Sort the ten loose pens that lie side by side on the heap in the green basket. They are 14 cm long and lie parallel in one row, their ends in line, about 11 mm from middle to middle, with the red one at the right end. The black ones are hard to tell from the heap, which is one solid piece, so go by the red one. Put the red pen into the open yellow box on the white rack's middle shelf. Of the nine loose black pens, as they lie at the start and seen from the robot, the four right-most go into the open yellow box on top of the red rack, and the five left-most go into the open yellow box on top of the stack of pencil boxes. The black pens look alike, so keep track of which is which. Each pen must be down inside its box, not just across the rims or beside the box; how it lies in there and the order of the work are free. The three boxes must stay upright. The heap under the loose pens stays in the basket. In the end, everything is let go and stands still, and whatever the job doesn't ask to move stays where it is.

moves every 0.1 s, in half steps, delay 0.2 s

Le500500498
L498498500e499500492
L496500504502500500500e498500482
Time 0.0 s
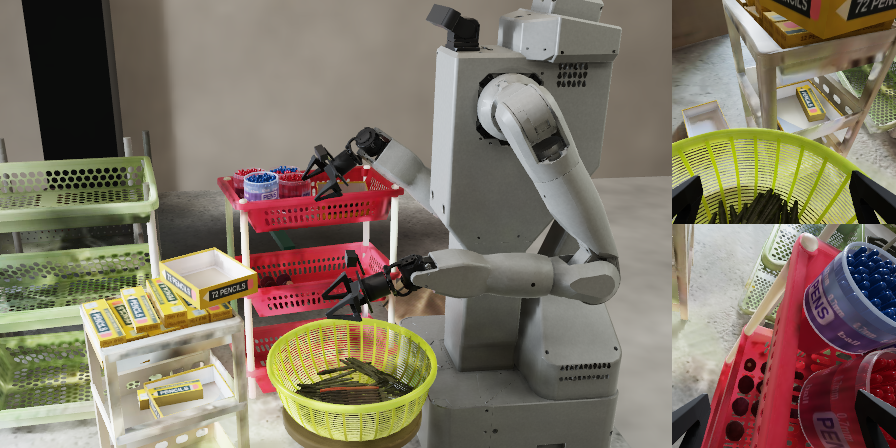C520 R479655741421561491459459582089e609685730 L492687619407535491490499599089e650677640

L495502506504500498500e497502472
L493504509506502497500e496502463
L491506509506502497500e493502455
L491510513507502495500e491502449
L493514513505502492500e492500443
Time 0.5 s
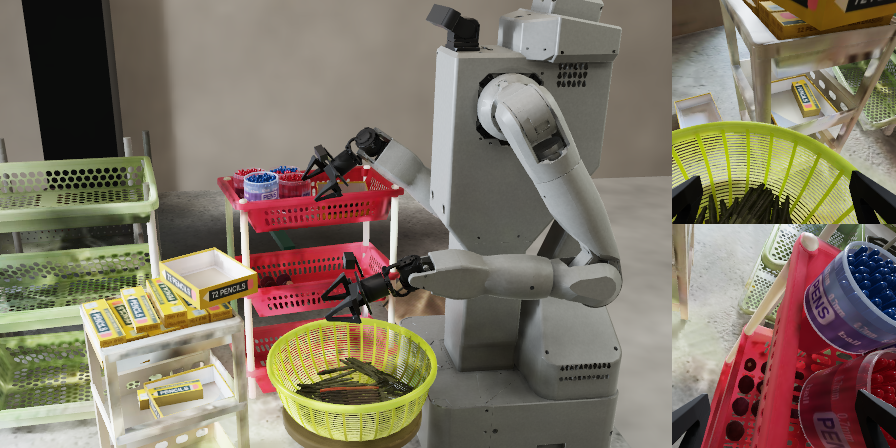C520 R479655741421561491459459582089e609685730 L491690621408538493490494599089e649677635

L494518516505502490500e490498437
L499522514505502488500e489496432
L501528514505504486500e487494428
L505532513504504484500e486492426
L509536511504502482500e484490424
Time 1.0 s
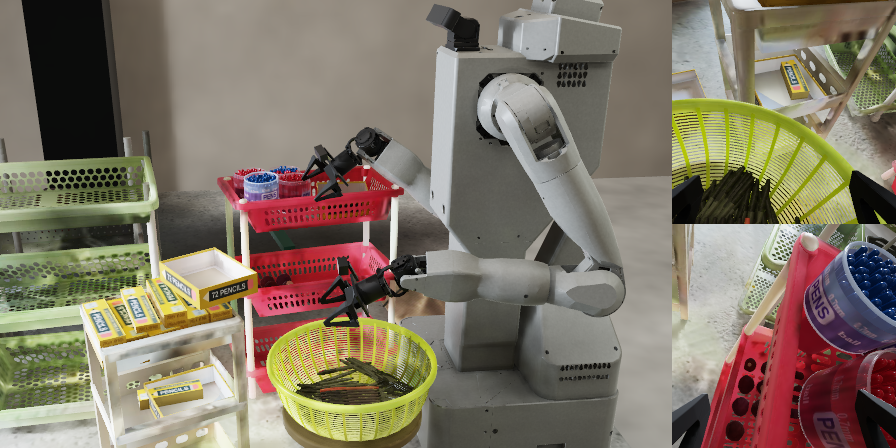C520 R479655741421561491459459582089e609685730 L491697626412548497490488599089e647677621

L513540509502502480500e484486422
L518542504500504480500e482484422
L522544498498504478500e482480424
L529546495496504477500e482478426
L531544493494504477500e481476428
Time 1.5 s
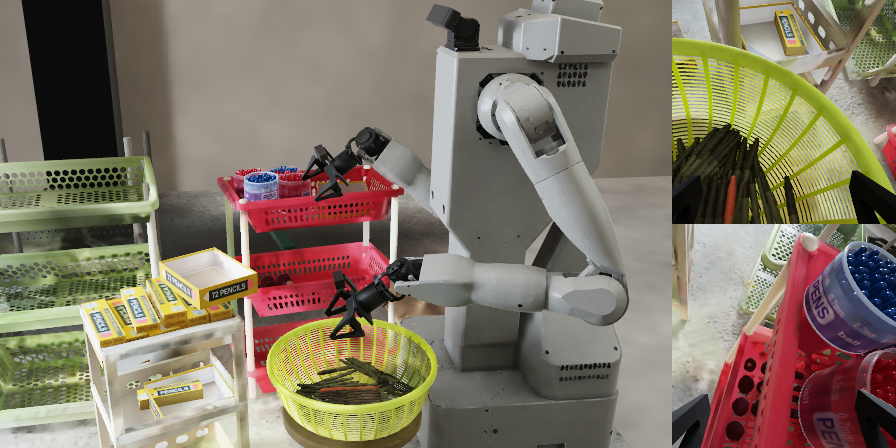C520 R479655741421561491459459582089e609685730 L496708630423564501489486598089e643674604

L533544489495504475500e481476432
L534540483494504477500e481476436
L534536479492502479500e482474440
L537534478490502479500e484474444
L534530479492504481500e483476450
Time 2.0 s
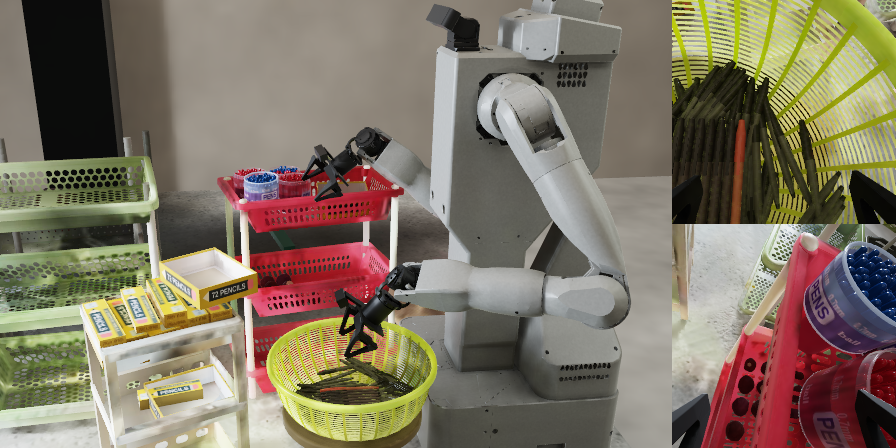C520 R479655741421561491459459582089e609685730 L505721628439579500489491599089e639669589

L529524477494502483500e484478456
L526520479493502485500e486480462
L520514482493502489500e489484471
L514508485495502493500e492488479
L507504489e495492487
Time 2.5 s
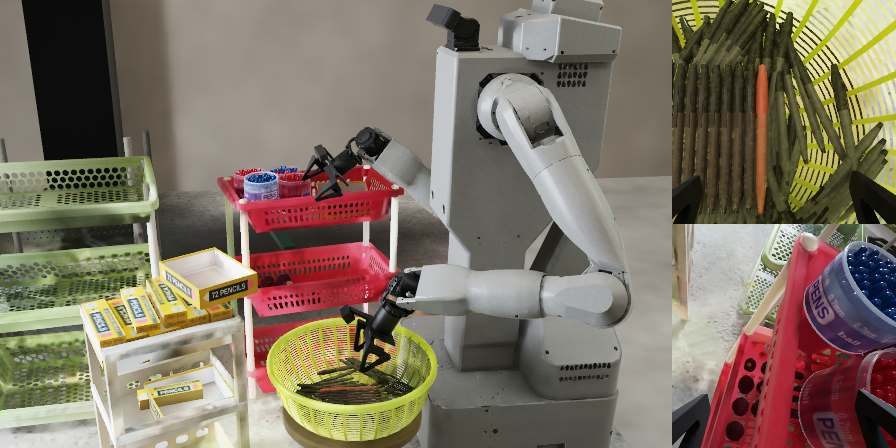C520 R479655741421561491459459582089e609685730 L514728625452588497490498600089e636664580

L501500494e497496494
hold
hold
L498496500
L498496500
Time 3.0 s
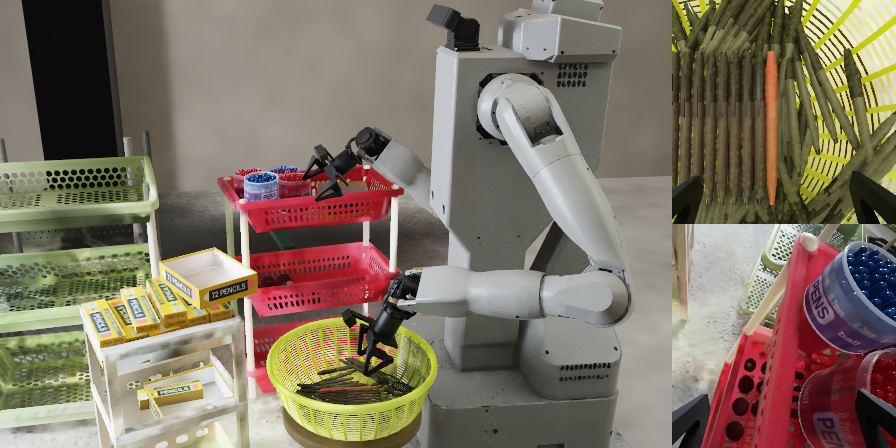C520 R479655741421561491459459582089e609685730 L515729623454588496491500600089e636663578

L498496500
hold
L500512498500500498460
L500526498500500496460
L502540498501500494460
L502546498501500494460
L500538498500500496476
L498530500500498500491e486502495
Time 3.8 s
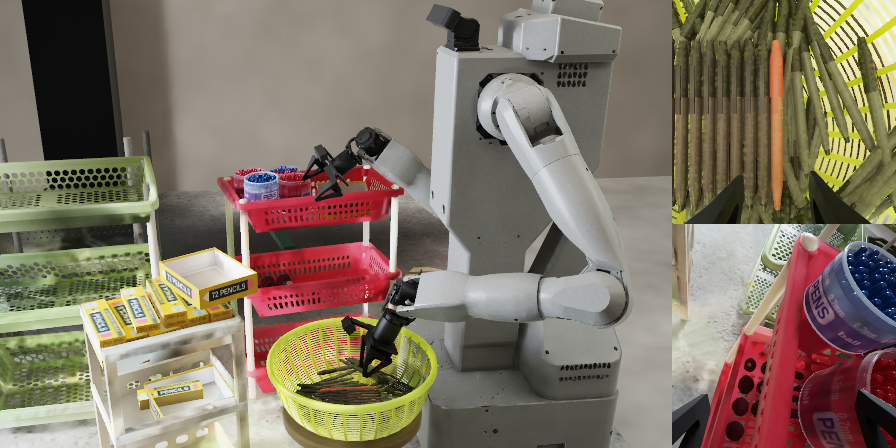C520 R479655741421561491459459582089e609685730 L515735622457590496491500600024e634663578

L496518500e489498493
L498510500
L498504496
L496500496
hold
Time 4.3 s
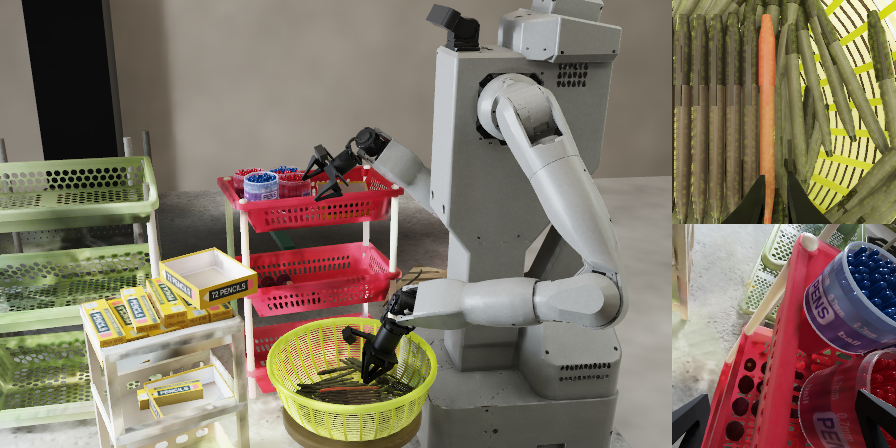C520 R479655741421561491459459582089e609685730 L516740624457590496491500600013e633664578

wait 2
L496506498
L494512495
L496516496
L498516498
L500514502
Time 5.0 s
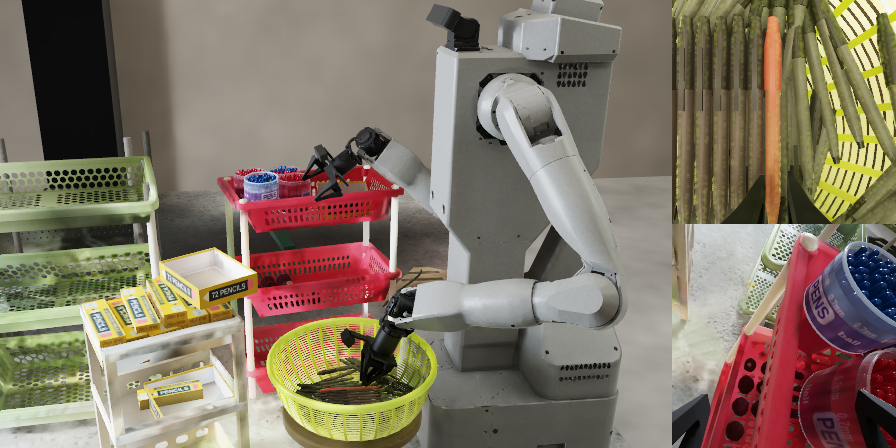C520 R479655741421561491459459582089e609685730 L515742622457590496490500599013e632664578

L502514504
L502510502500502500486
L502508502500500498486
L506510503500500498495
L505508507
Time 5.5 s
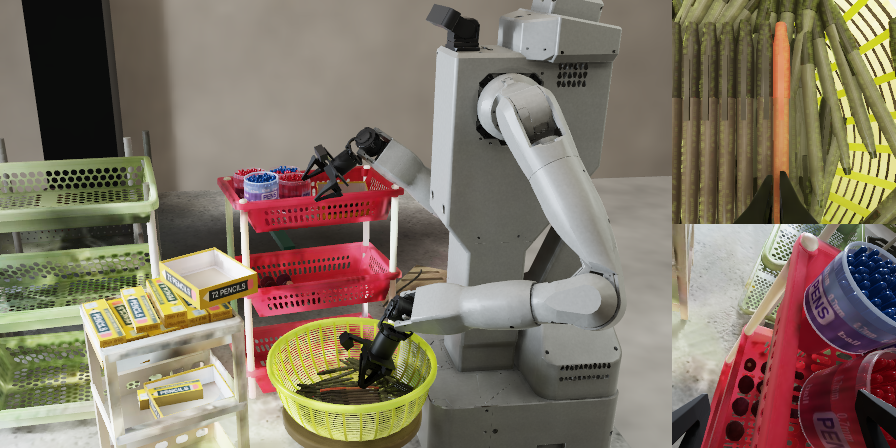C520 R479655741421561491459459582089e609685730 L514743621456590495490501600000e632664578

L505498507
L505492507e497494492
L502474504e497492488
L498458504
L488450497
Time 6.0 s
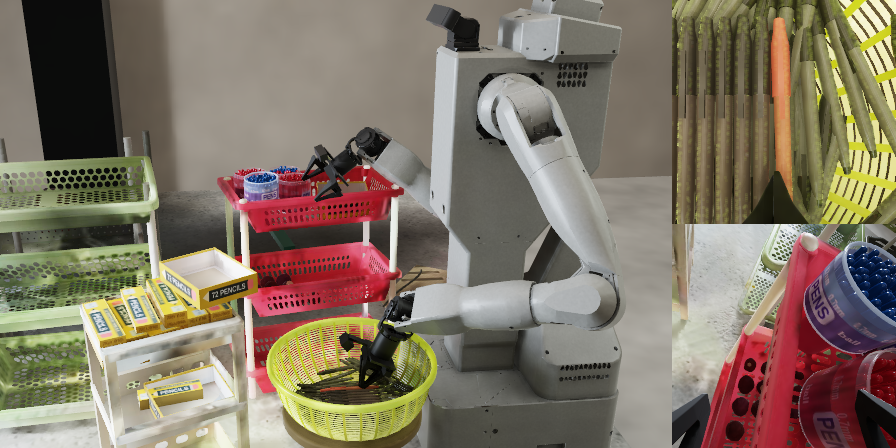C520 R479655741421561491459459582089e609685730 L515742623457590496491499600000e631664578

L486454495
L494476499
L500492500
hold
hold
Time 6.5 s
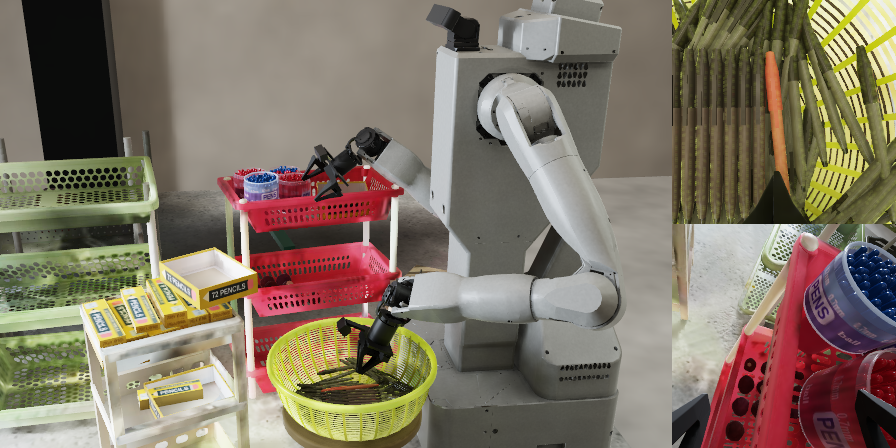C520 R479655741421561491459459582089e609685730 L513734623456590496491500600000e631663576

hold
L508512503500496498518
L516524506500490500518
L517534508500488500515
L519540512502490500500
L513538507
L506532503
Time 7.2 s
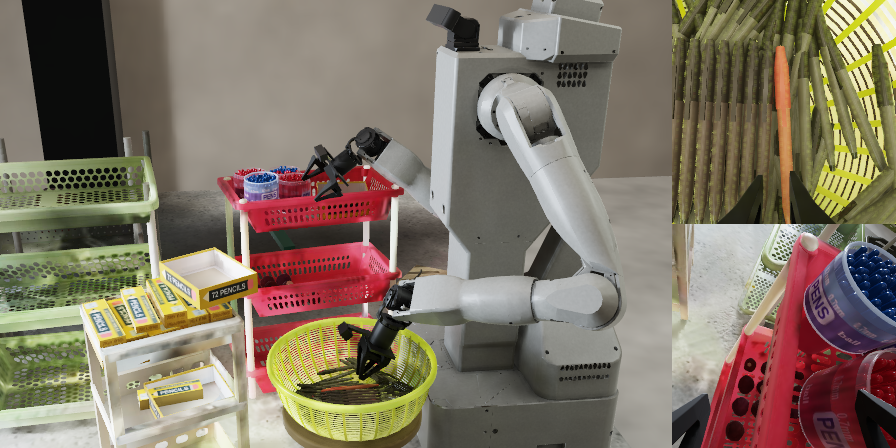C520 R479655741421561491459459582089e609685730 L514738623457590493484500599016e632664579

L500524500
L500518500
L500510500e505508513
L500510500e505508513
L504510502
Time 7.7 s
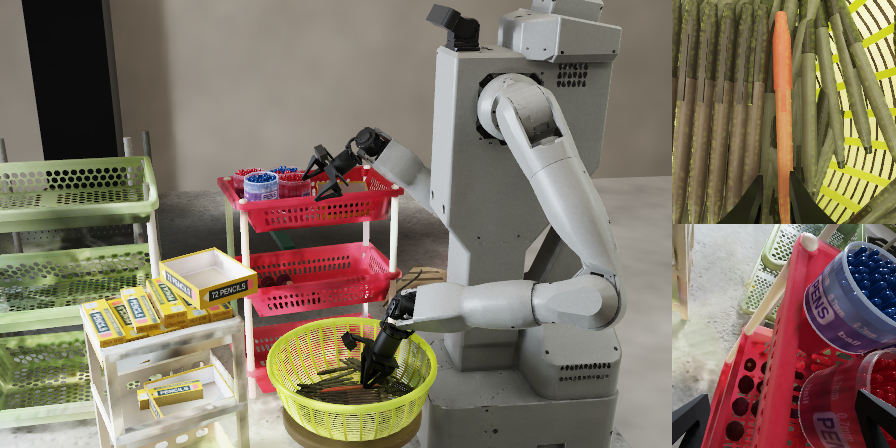C520 R479655741421561491459459582089e609685730 L515743623457590492484500599016e633666581

L502504500
hold
hold
hold
L500502500500500500483
L500502502500500500483
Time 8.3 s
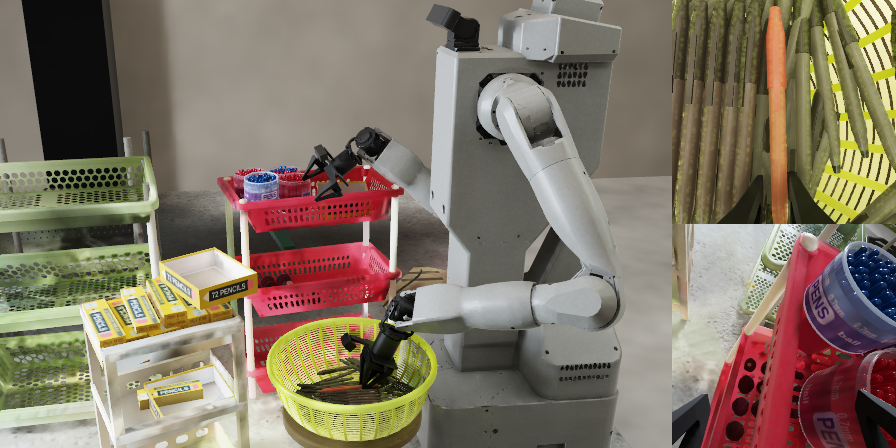C520 R479655741421561491459459582089e609685730 L515744624457590493483499599016e633667582

L500502502500500500492
L500502500500500500492
L498496500500500500492
L500488500
L498470500
L494456499e507502507
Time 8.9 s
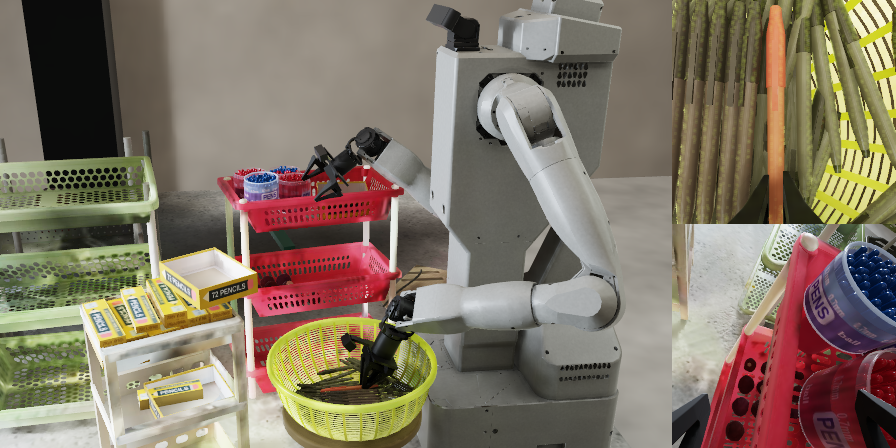C520 R479655741421561491459459582089e609685730 L515744624457590493484500599008e633666582

L488452501e503504506
L488454501
L493472509
L497488508
L498500504
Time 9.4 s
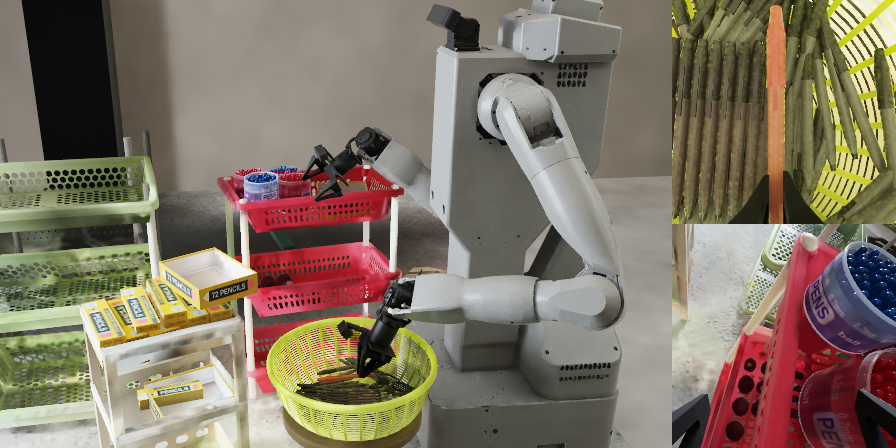C520 R479655741421561491459459582089e609685730 L513733623456590493484500599008e634666582

hold
hold
hold
hold
hold
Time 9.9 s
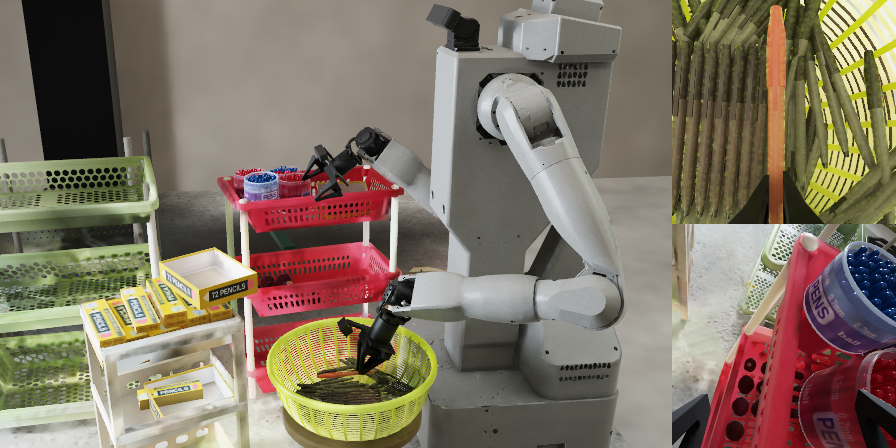C520 R479655741421561491459459582089e609685731 L513734623457590493484500599008e634666582

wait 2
R502502480504492498460 L496480498
R504502462506484497460 L492462495502502500492
R505510428513470495474 L468432481511504507492
R505516412521462494494 L445414464517504512492
R507530392525454491500 L422410442521506514492e455448415
R505536392527452491500e470506539 L408416438525506515492e439440405
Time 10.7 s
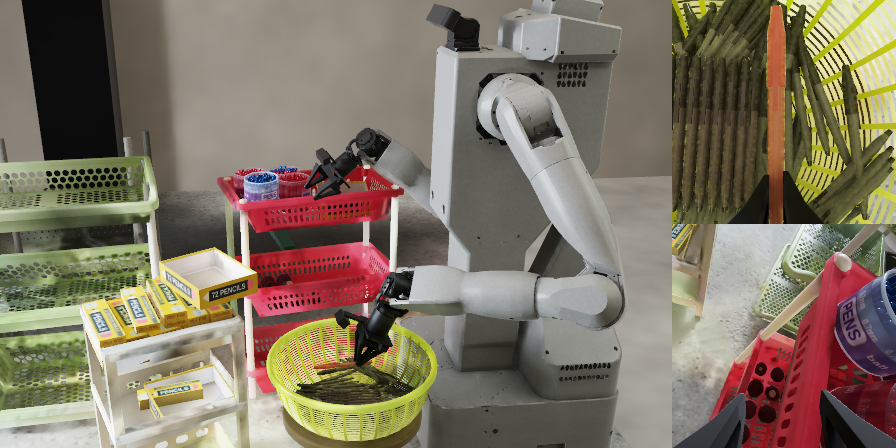C520 R481657727426564481444455570047e608686735 L509724622454589502485490598008e631664578

R503542396527452493500e465506531 L388420436531506515492e423442410
R503548394527452493500 L376424419527502513492
R507558392527450493500 L368438420523498510492
R504562400529452493500 L372452438527498507492e405478468
R507566398527452495500 L376476455532498503492e398480473
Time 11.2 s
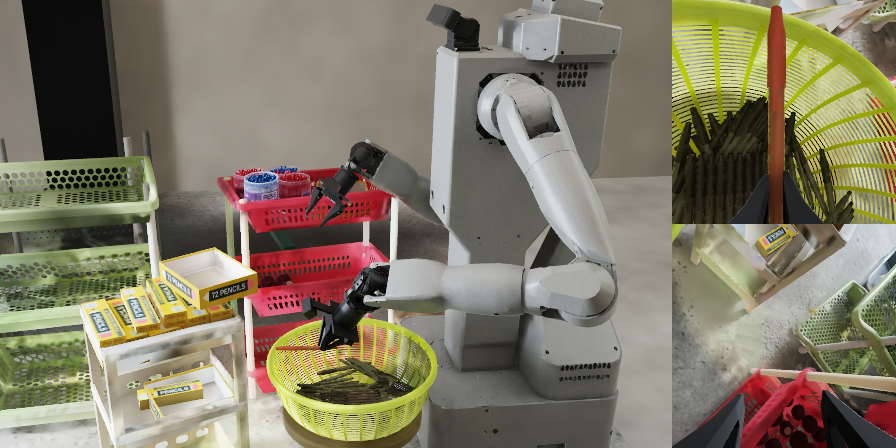C520 R484668698442575467418449528047e600687743 L483706606446581524490466594008e617655563

R509566392525452495500 L367482446532498503492e389482480
R511568395525452495500 L358494431532494503492e384490494
R513570393523452496500e433498507 L350500432534494504492e375496505
R515568393522450498500e432496501 L353512443536494502492e372498517
R517568397523450496500 L359528449536494500492e367500524
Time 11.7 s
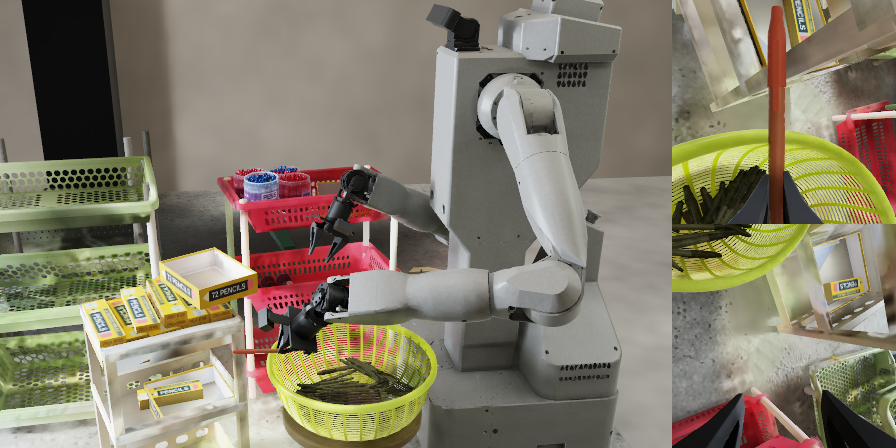C520 R488685670461585464414453480047e588687746 L463706599445574540490447584008e599653561

R518566401523450496500 L365540462536494500492e364502534
R520562400523450496500 L369546468536494498492e359502542
R524556402523448496500 L377550481534496498492e358498550
R521554410520450498500 L384554492531498495492e355496557
R520548420520450498500e423480466 L401552506525500495492e367494557
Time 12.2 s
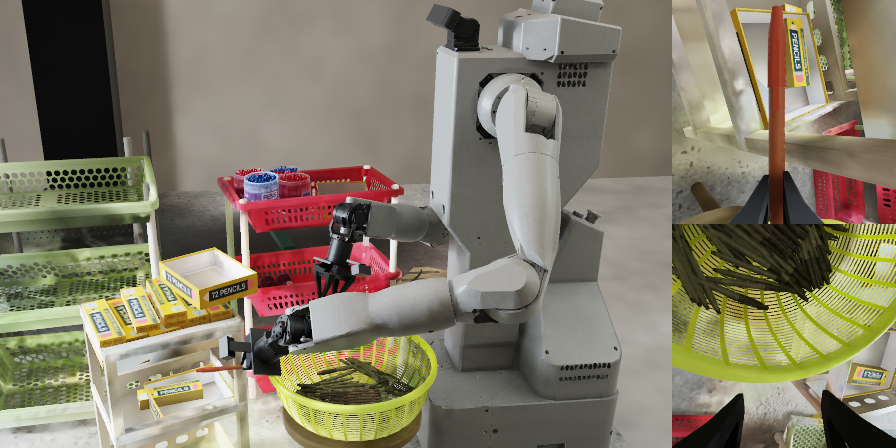C520 R496703646480593469433464435047e573685742 L444714593445565553487431571008e580654566

R522546424522450498500e419474465 L416548515521502494492e377490558
R519542434524448499500 L434534517515502495492e403488544
R512540439524450499500 L450520515508502497492e426486533
R521544438524450499500 L469502507
R527552438524450499500e435462447 L486490503
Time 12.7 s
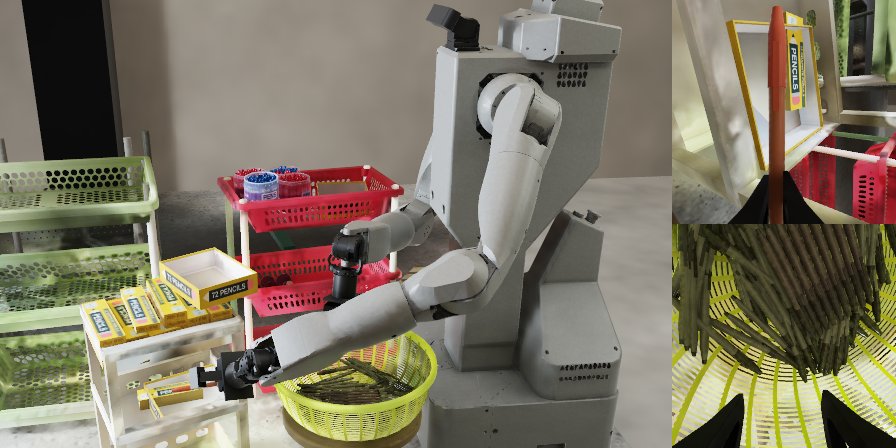C520 R502715629494598482468481407047e557679732 L431725597450560562483423562008e561653573

R524564446522454498500e437462451 L497494492
R513576457520456500500 L501498490e498484484
R497574474514472499500 L501500492e496480481
R500566484510484499500 L497494488
R505554492506492501500e484486484 L493490491
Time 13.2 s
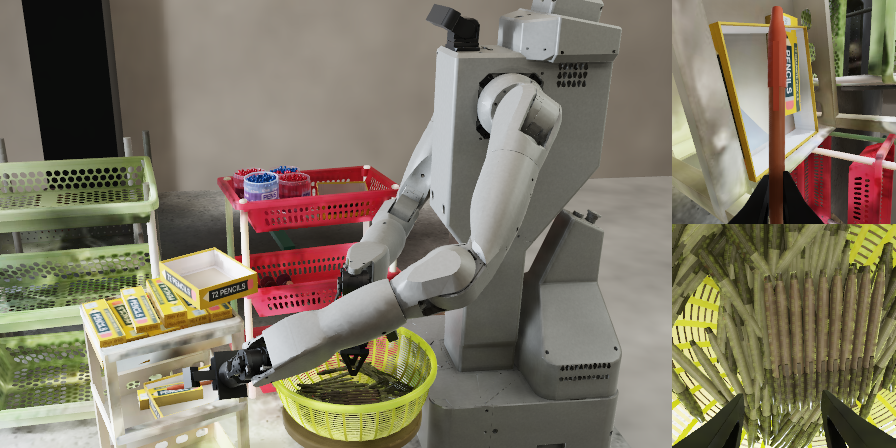C520 R508731616500600498505498400047e547673720 L431726599451560563484423561008e557651575

R502540498e480488496 L498496500
R492514499 L504506504
R484498500 L504506502e497488492
R494498501 Le497490492
L496494496
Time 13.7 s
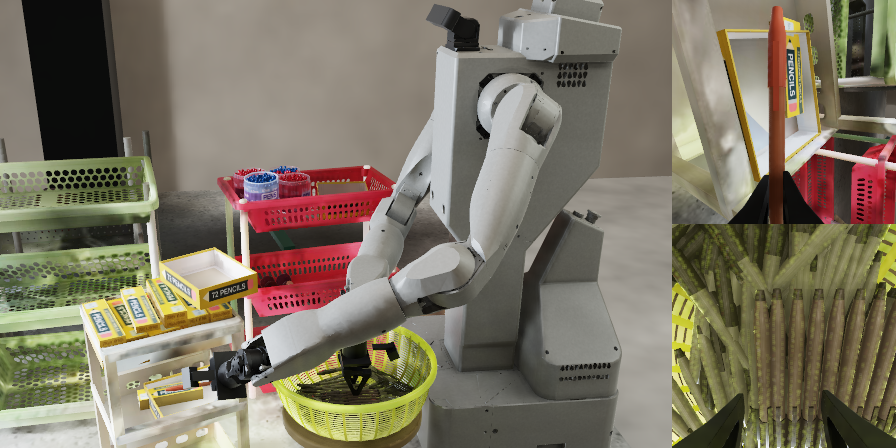C520 R509739615500600501509501400047e545671716 L430725598450560562484423561008e557650573

L496494496
hold
L504506502
hold
hold
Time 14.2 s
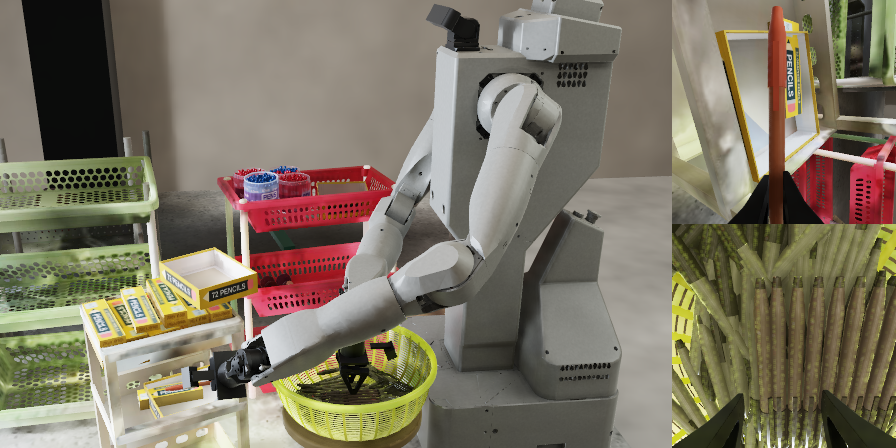C520 R508739615499600501509501400047e544670716 L429724597449560562484423561008e556649573

hold
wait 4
R504508500
R508514501
R508514501
R504512500
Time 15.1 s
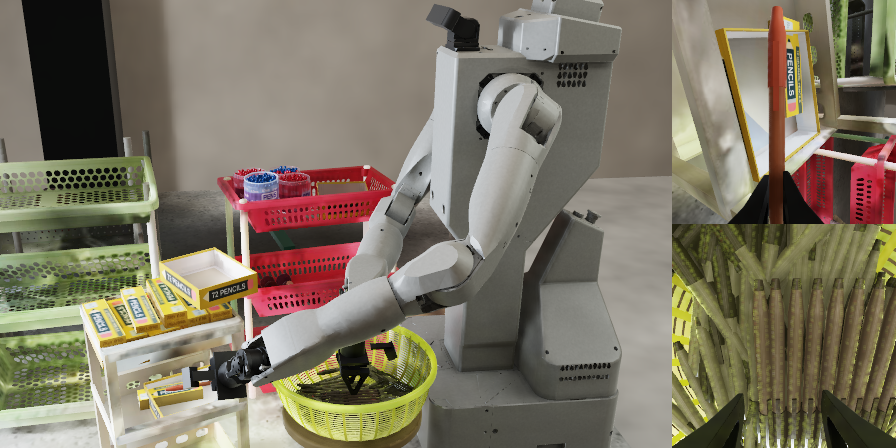C520 R509740615500600500509500400047e544670717 L429724597449560562484423561008e556649573

R500506500e488494501
Re486494503
R496496500
R488494499
R492496499
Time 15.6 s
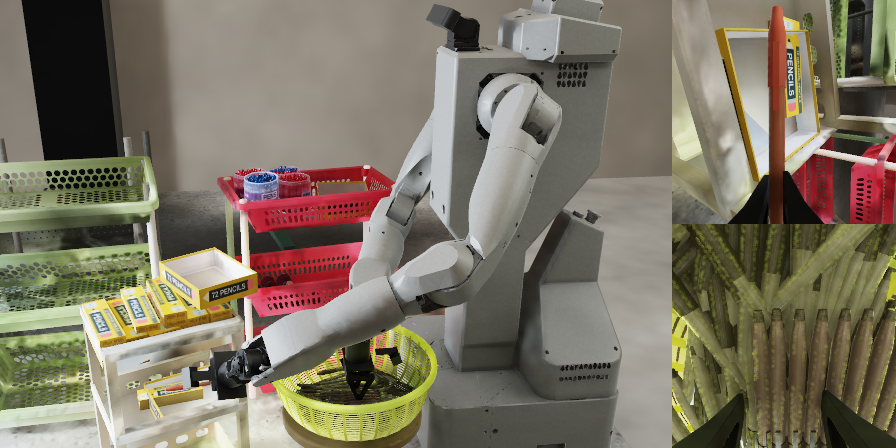C520 R511743616500600501509501400047e544670717 L429724597449560562484423561008e556649573

R496496500
hold
hold
hold
hold
hold
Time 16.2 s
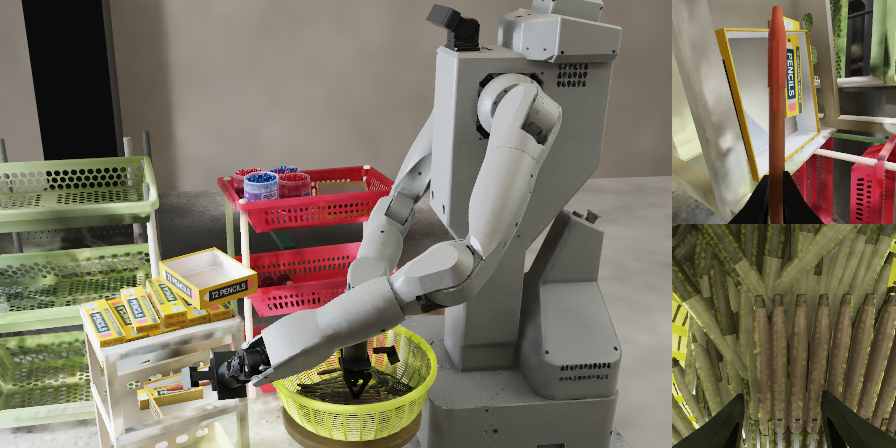C520 R510742616499600501509501400047e544670717 L429724597449560562484423561008e556649573

hold
R500504498
R500508498
R502512498
R502514498
R500516500
R500518502e490494499
R502512502e490494501
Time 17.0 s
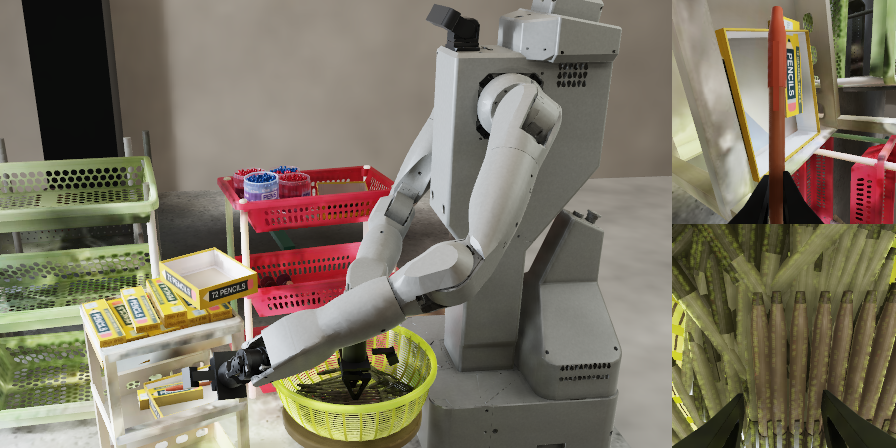C520 R509743615500600500509500400047e543670716 L429724597449560562484423561008e556649573

R502512502
R502512504
R502512504
R502512504
R502512504
R502512504
R502512504
R502512504
R502512504
R502512504
R502512504
R502512504
R502500504
R501488506
R501488506
R502492504
